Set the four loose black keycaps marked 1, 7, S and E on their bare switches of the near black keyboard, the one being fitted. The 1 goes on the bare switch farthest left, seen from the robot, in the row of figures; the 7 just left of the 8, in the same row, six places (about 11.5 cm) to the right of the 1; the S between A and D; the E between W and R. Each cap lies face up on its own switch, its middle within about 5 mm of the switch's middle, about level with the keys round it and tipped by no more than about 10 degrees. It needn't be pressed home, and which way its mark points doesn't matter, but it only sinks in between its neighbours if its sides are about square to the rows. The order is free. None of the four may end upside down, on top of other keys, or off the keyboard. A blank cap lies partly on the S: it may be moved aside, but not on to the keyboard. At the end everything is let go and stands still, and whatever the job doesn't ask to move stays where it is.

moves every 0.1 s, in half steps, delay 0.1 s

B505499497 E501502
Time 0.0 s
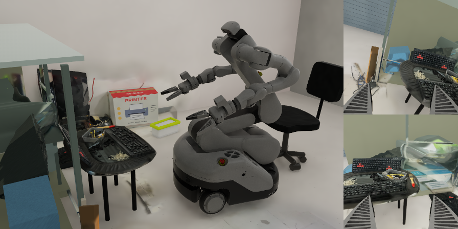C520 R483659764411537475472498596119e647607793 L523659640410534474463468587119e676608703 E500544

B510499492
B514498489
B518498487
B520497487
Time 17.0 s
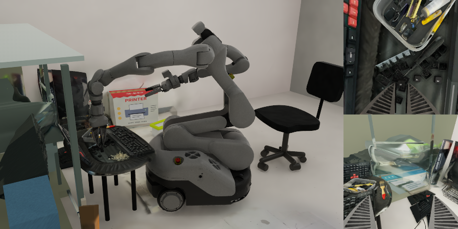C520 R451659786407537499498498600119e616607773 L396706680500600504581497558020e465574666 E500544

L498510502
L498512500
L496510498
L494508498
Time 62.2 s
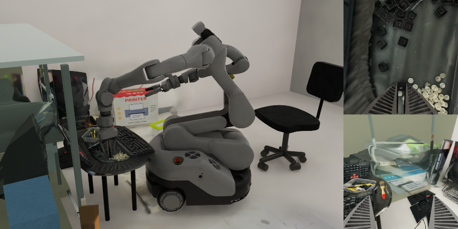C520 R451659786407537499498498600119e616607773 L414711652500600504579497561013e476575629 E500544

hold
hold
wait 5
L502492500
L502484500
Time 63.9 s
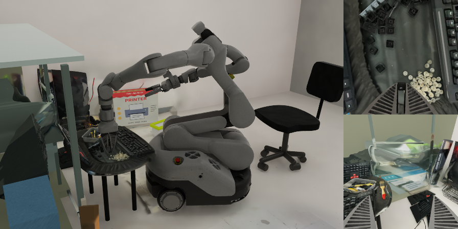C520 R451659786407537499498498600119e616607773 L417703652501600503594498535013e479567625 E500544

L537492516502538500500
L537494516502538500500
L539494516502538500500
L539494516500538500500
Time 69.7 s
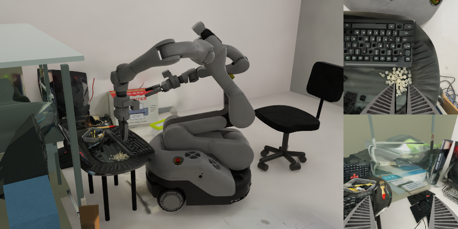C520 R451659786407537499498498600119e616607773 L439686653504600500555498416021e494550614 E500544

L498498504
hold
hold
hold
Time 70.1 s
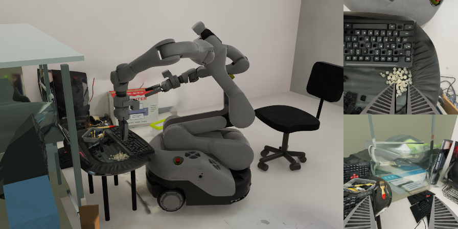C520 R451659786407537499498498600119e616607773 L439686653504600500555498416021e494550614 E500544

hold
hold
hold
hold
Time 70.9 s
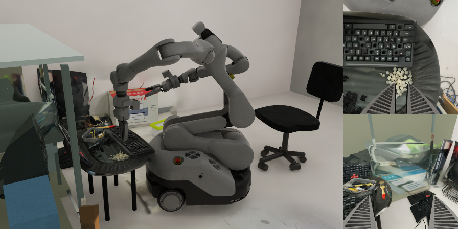C520 R451659786407537499498498600119e616607773 L439686653504600500555498417021e494550614 E500544

hold
hold
hold
hold
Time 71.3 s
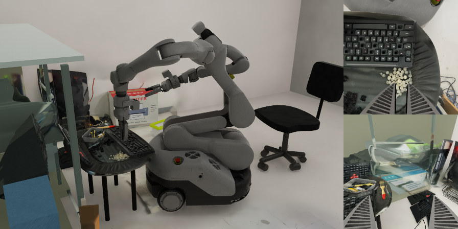C520 R451659786407537499498498600119e616607773 L439686653504600500555498417021e494550614 E500544

done
